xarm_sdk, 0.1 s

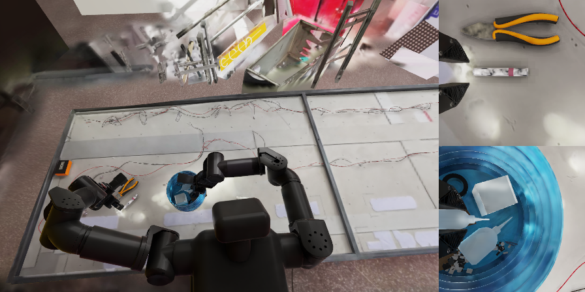R 334 186 49, 5 37 -93, 99 -13 1, 27. L 278 576 55, 0 0 -100, -67 -75 0, 28. Camera -21 60 1229, 48 -3 -88, -5 -100 1
right.set_servo_cartesian([334.3, 186.1, 49.1, 179.7, -21.9, 82.8])
right.set_gripper_position(219)
left.set_servo_cartesian([278.2, 576.5, 54.7, -179.8, -0.1, -41.7])
left.set_gripper_position(231)

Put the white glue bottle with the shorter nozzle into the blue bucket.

right.set_servo_cartesian([332.2, 186.2, 44.7, 180.0, -22.0, 82.7])
right.set_gripper_position(0)
left.set_servo_cartesian([278.2, 576.6, 54.7, -179.8, -0.1, -41.8])
left.set_gripper_position(233)
